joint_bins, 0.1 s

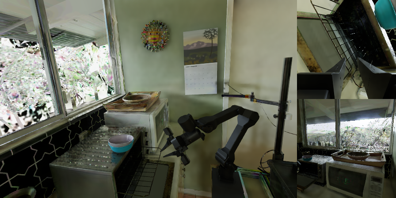R joints 35 59 43 -16 11 -47, 295 165 206, 79 31 -52, 61 -39 69, 24. Camera 103 763 624, 38 -90 -22, -93 -37 -7

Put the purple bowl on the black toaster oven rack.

128 128 128 128 129 129 74
